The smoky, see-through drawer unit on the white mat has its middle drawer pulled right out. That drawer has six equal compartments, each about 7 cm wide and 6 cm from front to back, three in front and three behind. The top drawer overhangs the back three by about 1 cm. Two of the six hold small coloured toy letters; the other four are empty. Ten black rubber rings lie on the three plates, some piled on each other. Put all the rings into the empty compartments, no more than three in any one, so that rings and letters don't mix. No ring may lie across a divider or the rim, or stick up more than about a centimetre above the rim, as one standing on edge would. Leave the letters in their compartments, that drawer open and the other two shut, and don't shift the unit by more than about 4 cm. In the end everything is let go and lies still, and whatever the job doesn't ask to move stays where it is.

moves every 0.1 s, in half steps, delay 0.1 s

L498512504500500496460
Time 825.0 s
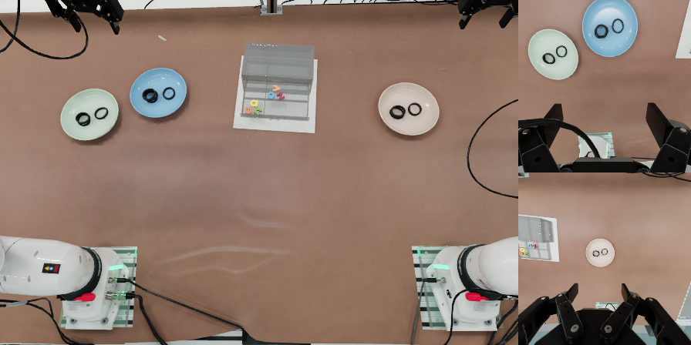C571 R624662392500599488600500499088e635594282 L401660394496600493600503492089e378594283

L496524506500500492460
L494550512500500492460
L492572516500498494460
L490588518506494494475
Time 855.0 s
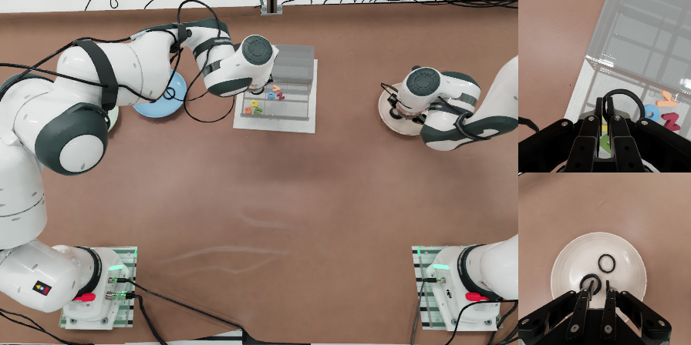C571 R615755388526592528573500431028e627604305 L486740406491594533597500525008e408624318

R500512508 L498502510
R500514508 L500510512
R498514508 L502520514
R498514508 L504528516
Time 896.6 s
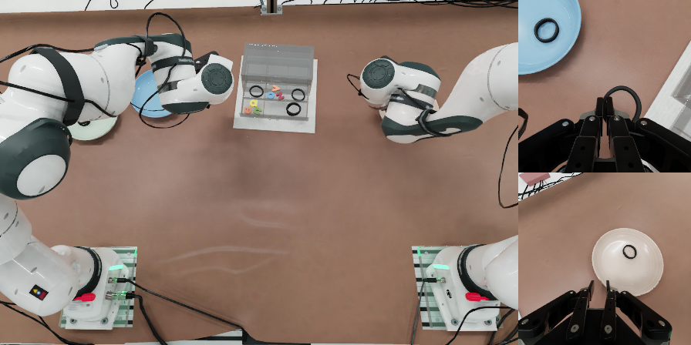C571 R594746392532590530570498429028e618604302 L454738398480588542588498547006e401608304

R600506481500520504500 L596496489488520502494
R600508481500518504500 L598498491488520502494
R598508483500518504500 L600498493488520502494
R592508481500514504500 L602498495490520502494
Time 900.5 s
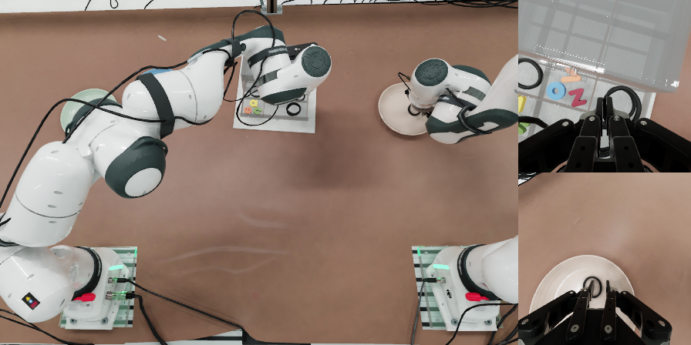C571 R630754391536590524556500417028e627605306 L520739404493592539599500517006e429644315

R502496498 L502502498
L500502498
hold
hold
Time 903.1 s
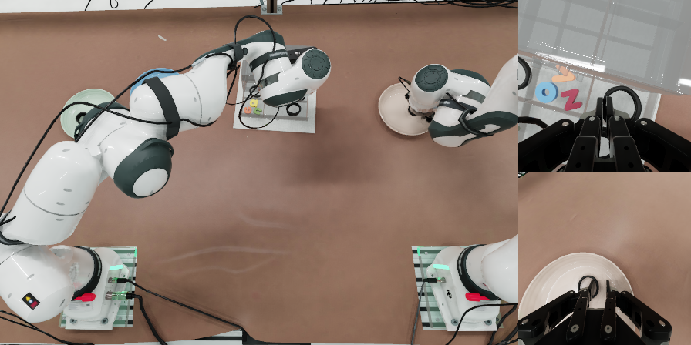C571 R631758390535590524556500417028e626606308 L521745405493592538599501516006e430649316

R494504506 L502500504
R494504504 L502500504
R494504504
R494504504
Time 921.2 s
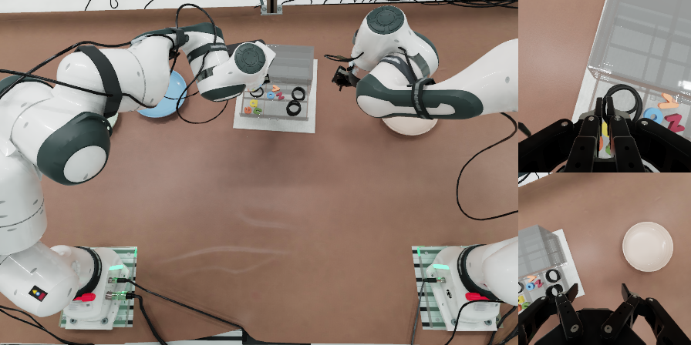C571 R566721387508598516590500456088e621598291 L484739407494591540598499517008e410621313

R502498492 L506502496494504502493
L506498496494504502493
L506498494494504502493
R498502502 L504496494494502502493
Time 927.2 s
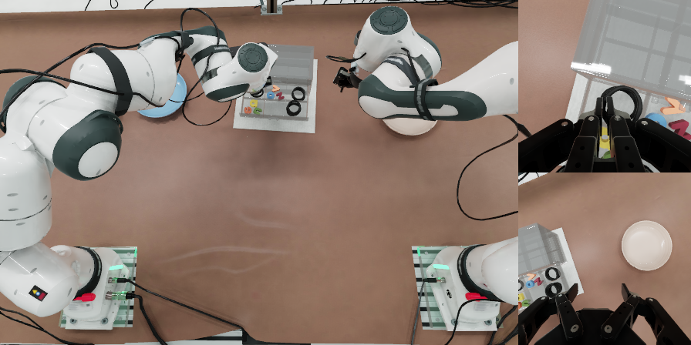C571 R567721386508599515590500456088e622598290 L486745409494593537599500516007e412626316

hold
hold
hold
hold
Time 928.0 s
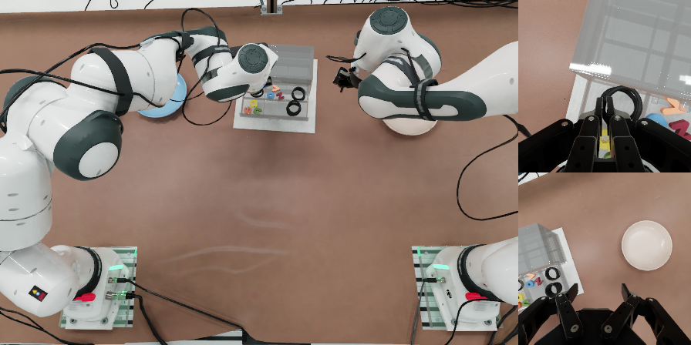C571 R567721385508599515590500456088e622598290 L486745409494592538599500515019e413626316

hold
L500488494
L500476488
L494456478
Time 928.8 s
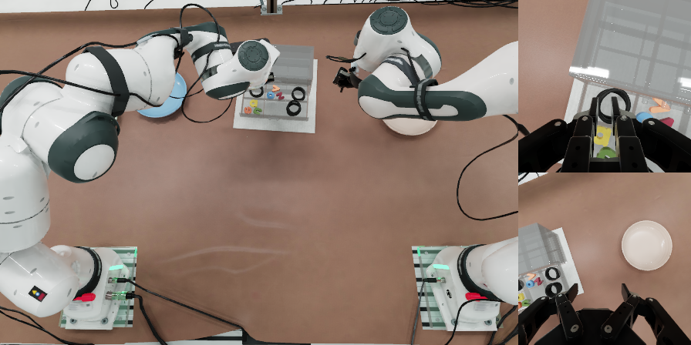C571 R567721385508599515590500456088e622598290 L487740409495592540599499514017e411623314

L377476451492514502511
L370486453492516500510
L372488453492518500500
L379490449492520500500
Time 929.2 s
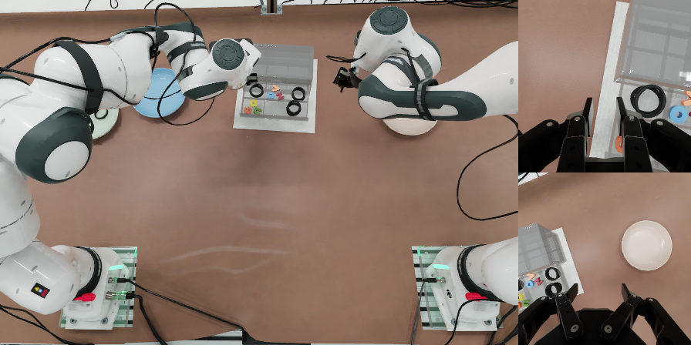C571 R567721385508599515590500456088e622598290 L473737408497592539600500507028e404615311

L385490447492522500500
L387490447492522500500
L389490447492522500500
L389490449492524500500
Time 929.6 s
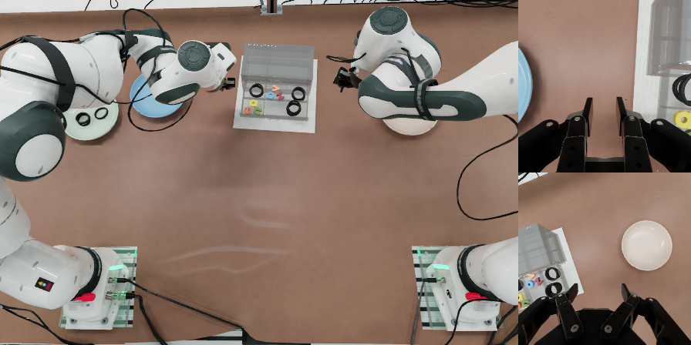C571 R567721385508599515590500456088e622598290 L457738406501593537600501496028e395610309

L391492449492524498500
L391492451492524498500
L391492451492524498500
L391494451492524500500
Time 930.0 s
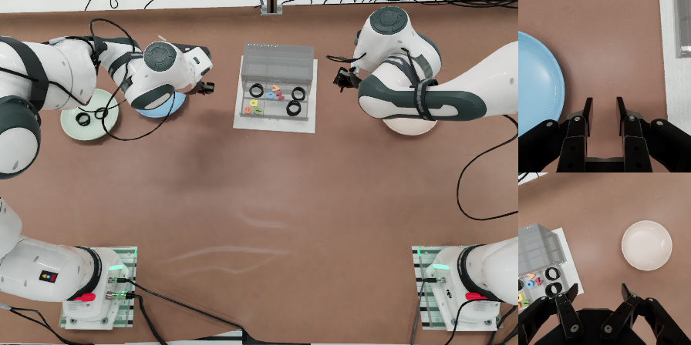C571 R567721385508599515590500456088e622598290 L442739404506594534598500482028e388606307

L392494453494526500500
L394494453494526502500
L394494453494526502500
L394494453494526502500
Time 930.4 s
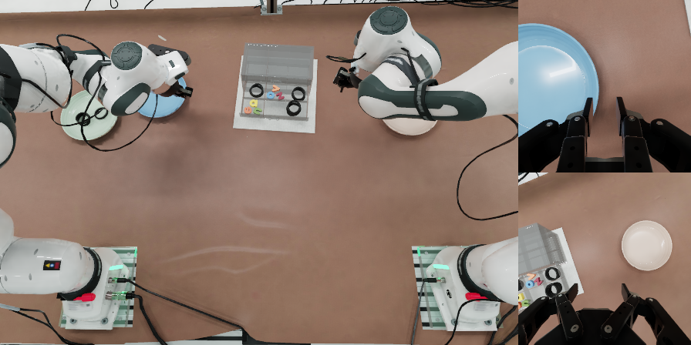C571 R567721385508599515590500456088e622598290 L427741402510595530595500469028e380604306

L394496455496526502500
L394496455496526502500
L394498455496526502500
L396500455496526504500
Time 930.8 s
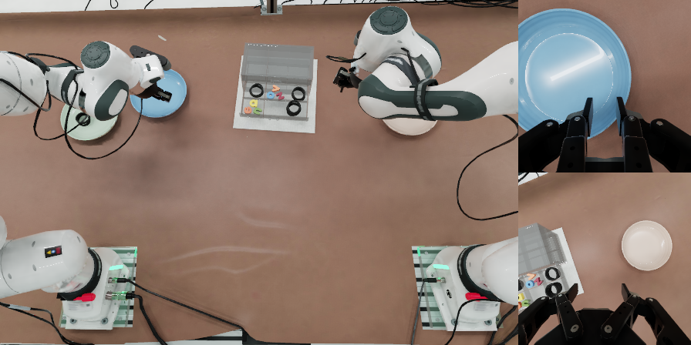C571 R567721385508599515590500456088e622598290 L413742400514595526589499455028e371603304

L396500455496526504500
L396502455496526504500
L398504455494526504500
L398508455492524506500
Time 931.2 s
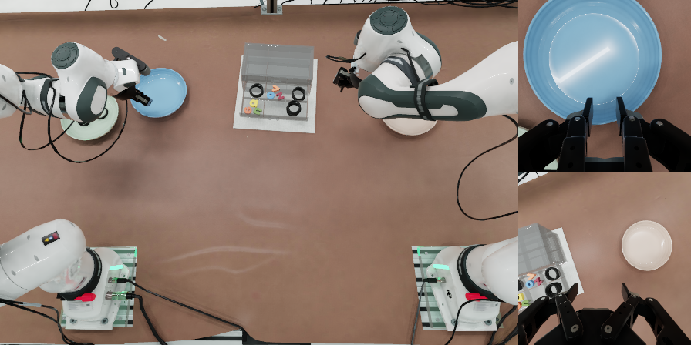C571 R567721385508599515590500456088e622598290 L397743398517596524582500443028e363602302

L402510455492524506500
L406512457492524504500
L412514457492524502500
L412518459492522500500
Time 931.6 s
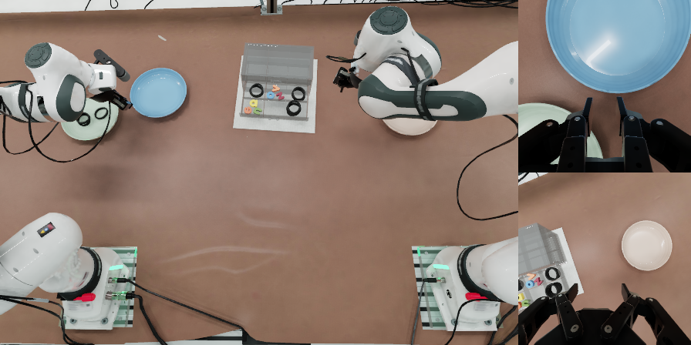C571 R567721385508599515590500456088e622598290 L381743396516596521574502432028e357602299

L414520461492522500500
L418522463492520498500
L420520467492520498500
L422518473492518498500
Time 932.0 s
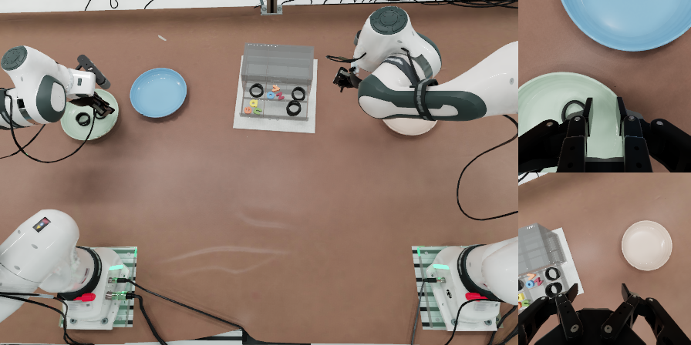C571 R567721385508599515590500456088e622598290 L366746393516597517566502425028e351602297

L424518477494516498500
L448514481494512496500
L452516479494512498500
L458514480494510498500
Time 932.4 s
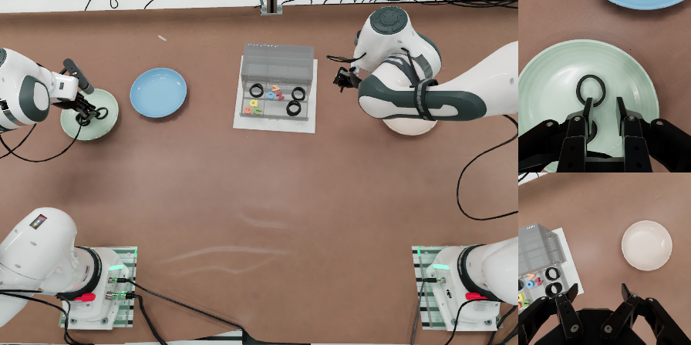C571 R567721385508599515590500456088e622598290 L354748391517597515561502420028e346604296

L466512482494508498500
L468512482494506498500
L470512482496506498500
L474512482496506498500
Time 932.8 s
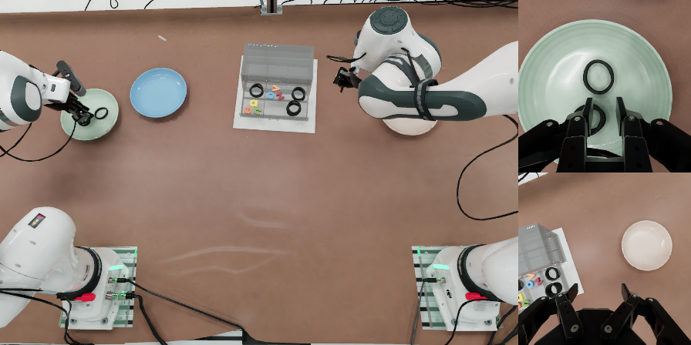C571 R567721385508599515590500456088e622598290 L348749391517597514558501419028e342605296

L478512482496504498500
L482510482496502498500
L484510482494502498500
L490508484496502498500
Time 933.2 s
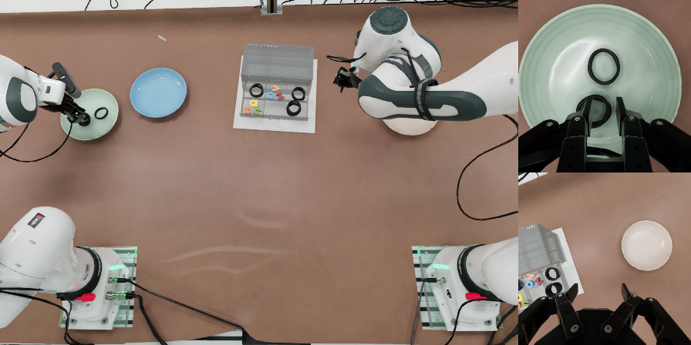C571 R567721385508599515590500456088e622598290 L344750390517597514558502418028e340606296

L490510484496504498500
L488512484496504498500
L490512484
L494510484
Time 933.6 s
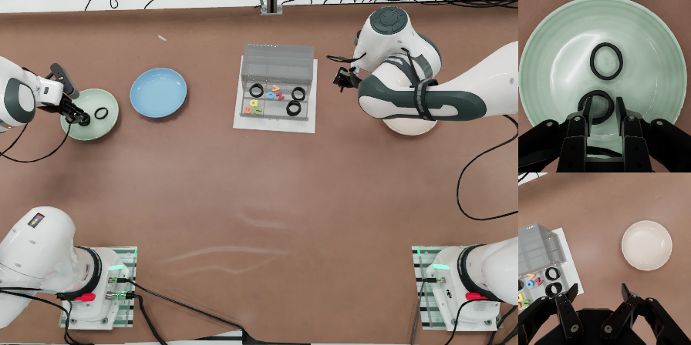C571 R567721385508599515590500456088e622598290 L343751390517598514557502418028e340606296

L498506484
L502504486
L502504486
L502504486
L502504486
L502504486
L502504486
L502502486
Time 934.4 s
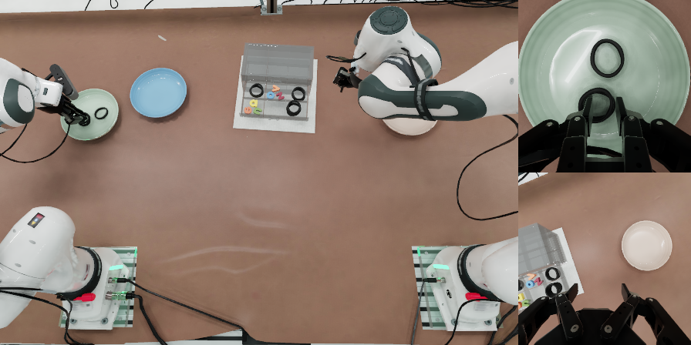C571 R567720386508599515590500456088e622598290 L342752389518598513557501418028e339607296

L502502490
L504500494
L506498496
L506498496
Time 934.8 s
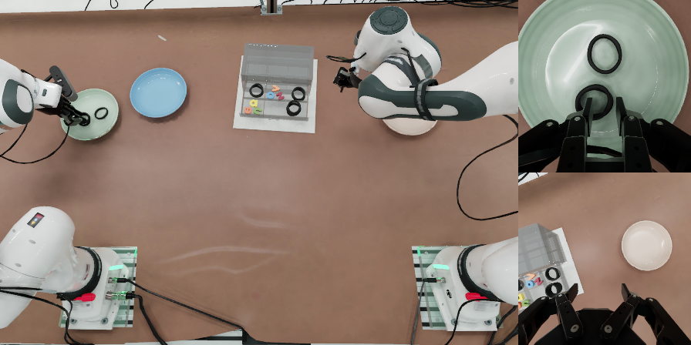C571 R567720385508599515590500456088e622598290 L342752388518598512557500417028e338607296

L506498496
L506498496
L506498496
L504498496
L504498496
L502500496
hold
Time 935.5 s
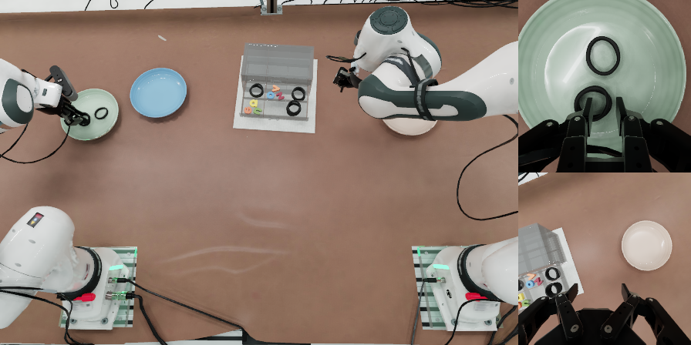C571 R567721385508599515590500456088e622598290 L342752388518598512556500417028e338607296

hold
hold
hold
hold
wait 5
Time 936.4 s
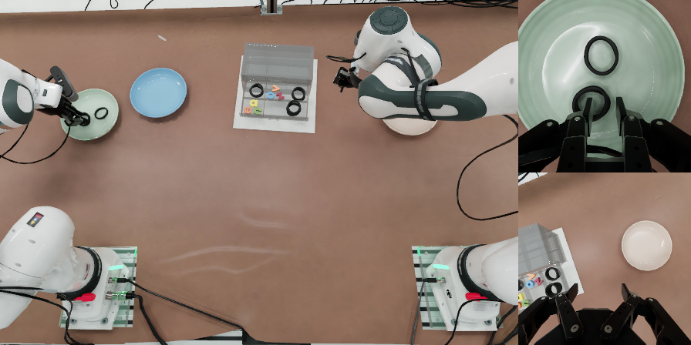C571 R567721385508599515590500456088e622598290 L343752388519598512556499417028e338607296

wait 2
L502504500
L502510500
L502512500
L502516502
L500520504
L500522506
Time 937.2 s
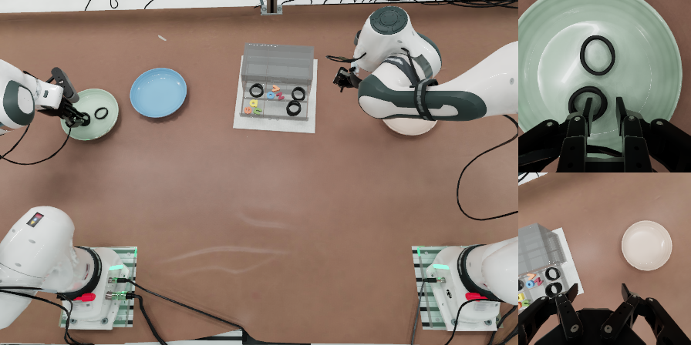C571 R567721385508599515590500456088e622598290 L343753387519598511555499417028e338607296

L500524506
L500522508
L500518508
L500512510
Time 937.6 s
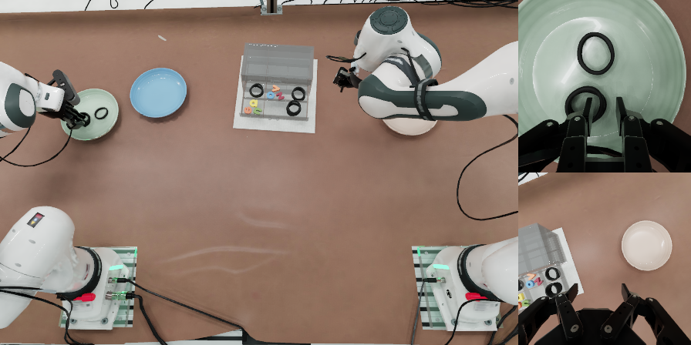C571 R567721385508599515590500456088e622598290 L343755386519597511555499417028e337608297

L500508510
L500506510
L498506510
L498506510
L498506510
L498506510
L498506510
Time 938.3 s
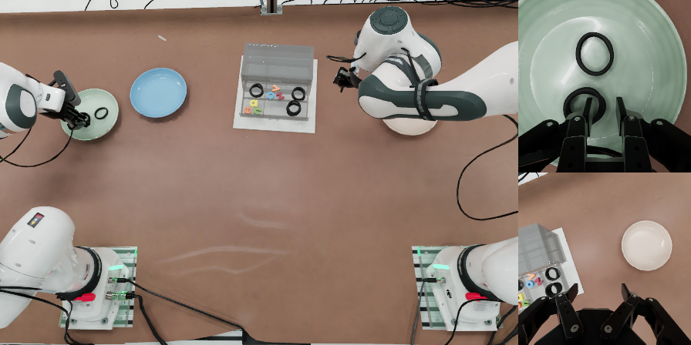C571 R567721385508599515590500456088e622598290 L343756387519597511555499417028e336609297

L500506508
L500504508
L500502506
L498500506
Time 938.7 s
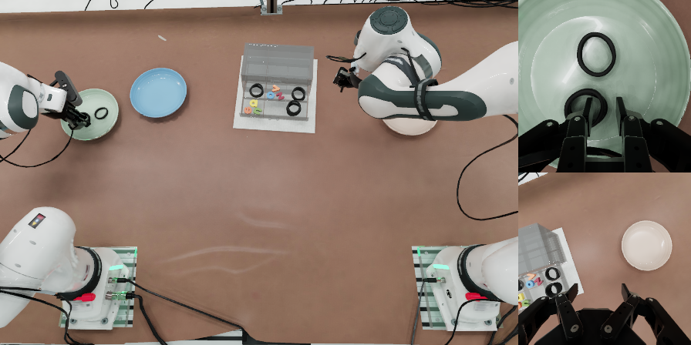C571 R567721385508599515590500456088e622598290 L343756387518598512555500417028e337609298

L498500506
L498500506
L498500506
L498500506
L498500506
L498500506
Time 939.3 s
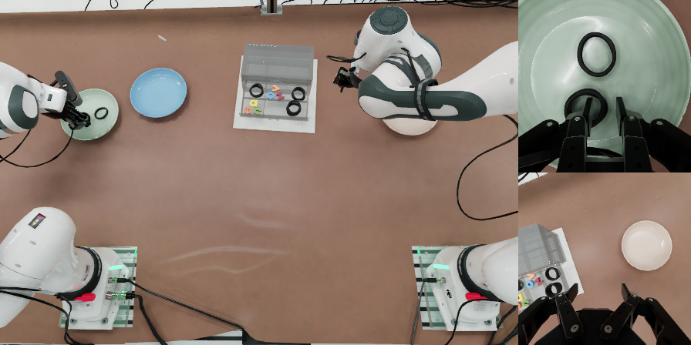C571 R567721385508599515590500456088e622598290 L343757387518598512556500417028e337609298

L498500504
hold
hold
hold
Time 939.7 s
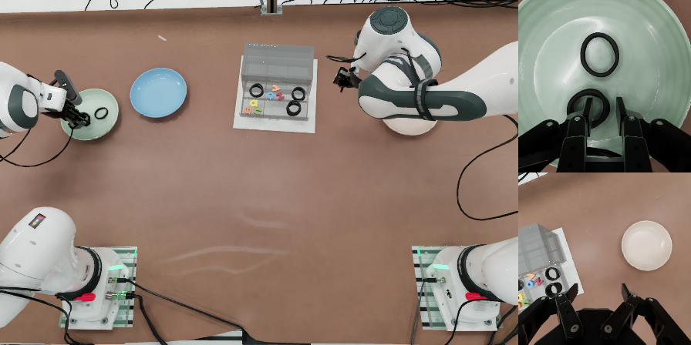C571 R567721385508599515590500456088e622598290 L343757388518598512556500417028e337609298

hold
L500500500500500500472
L500500500500500500472
L500500500500500500474
L500500500500500500491
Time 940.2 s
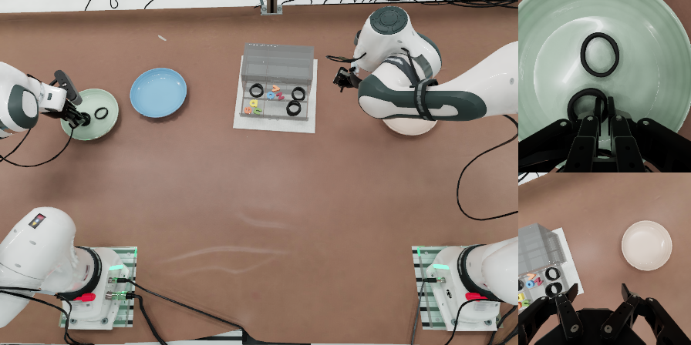C571 R567721385508599515590500456088e622598290 L343757388518598512556500417008e337609298

L500500500500500500493
L500500500500500500493
L500486500500500500493
L500474500
L520458500
L540444496
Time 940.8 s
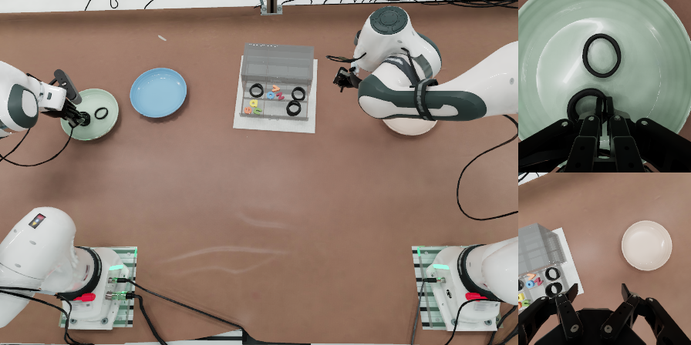C571 R567721385508599515590500456088e622598290 L343756389518597513556500417007e337609298

L564442491496496500493
L578442481496494500493
L586450473496494502493
L590458467496494504493
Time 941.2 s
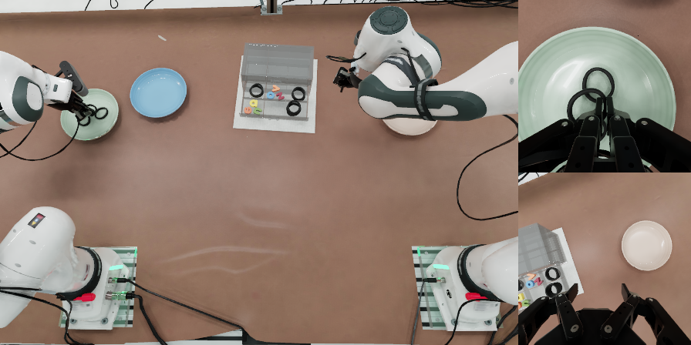C571 R567721385508599515590500456088e622598290 L355749392521597515557500418007e341607298

L590466465496492506493
L588470467496492506493
L588472471498490506493
L586474475500490504493
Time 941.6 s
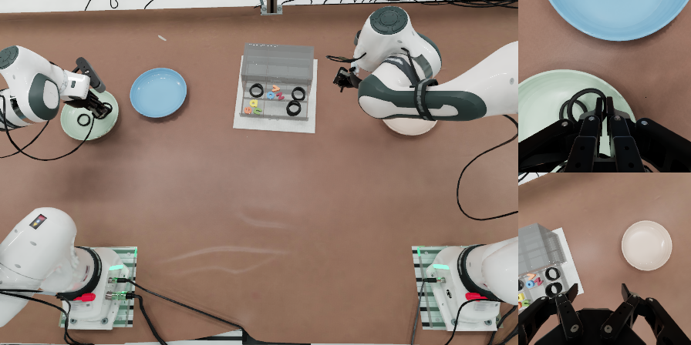C571 R567721385508599515590500456088e622598290 L370746391521597513559498419007e347604297

L584476475500490504493
L582476477500490506493
L582478477500490506493
L582478479502488506493
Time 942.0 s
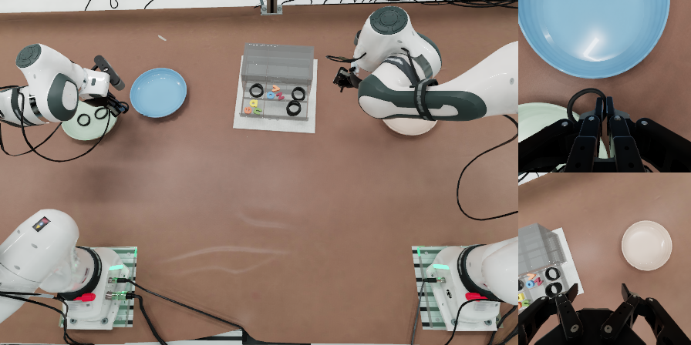C571 R567721385508599515590500456088e622598290 L383745391522597514562497421007e353602298

L582478479502488506493
L578478479502488506493
L576480481502488506493
L572480483502488506493
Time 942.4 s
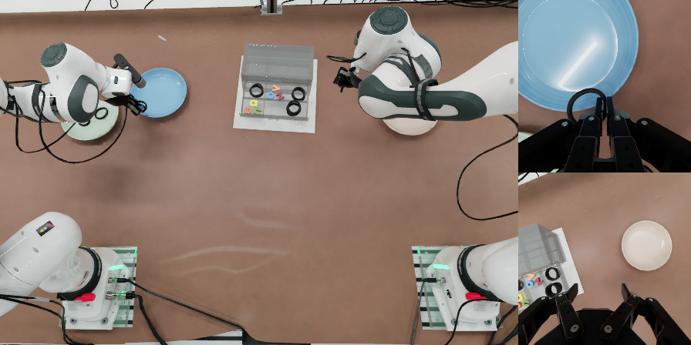C571 R567721385508599515590500456088e622598290 L401743390522596515566497425007e360602300

L572482485502488506493
L570482487504488506493
L572480493504488508493
L572478497504490506493
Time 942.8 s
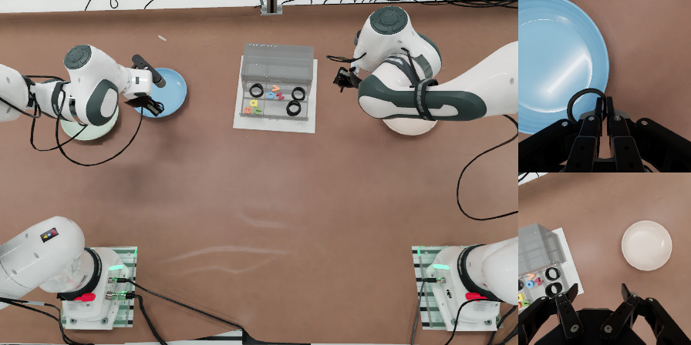C571 R567721385508599515590500456088e622598290 L414742389522596516569496428007e365601301

L574478499504490506493
L576478501506490506493
L576480503504488504493
L580480503504488504493
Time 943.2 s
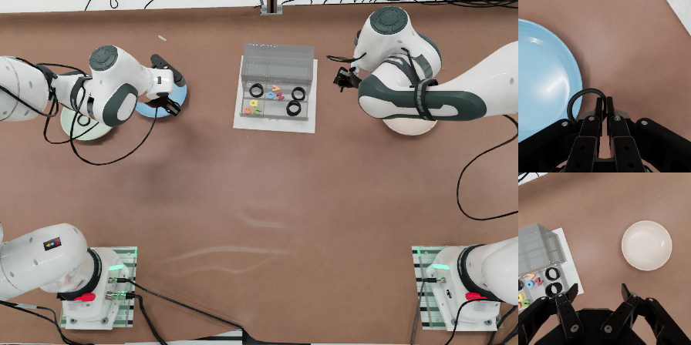C571 R567721385508599515590500456088e622598290 L429741389520596518574497432007e373602302

L582482503504490502493
L582486503504490502493
L584490503502490502493
L586494505500490502493
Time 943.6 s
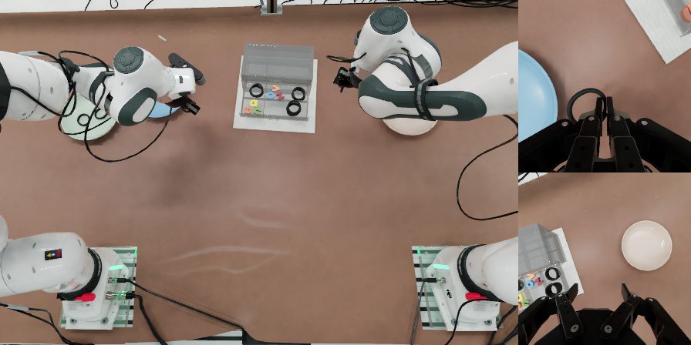C571 R567721385508599515590500456088e622598290 L442739388519596521577499436007e378602303

L588498507500490502493
L588500507498490500493
L588502509498490500493
L588502509498492502493
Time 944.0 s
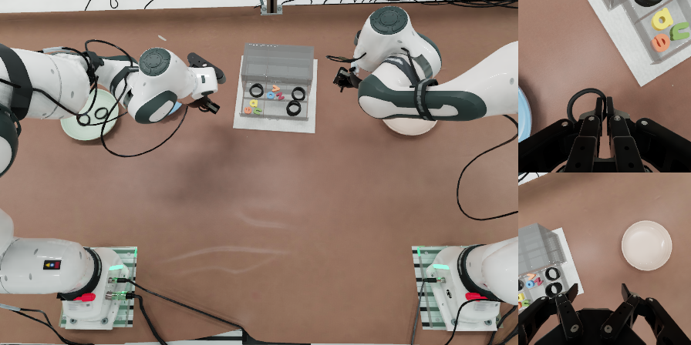C571 R567721385508599515590500456088e622598290 L456738388518596523580499440007e385604305

L590502511500492502493
L592502511500492502493
L592502509500492502493
L592502509500492502493
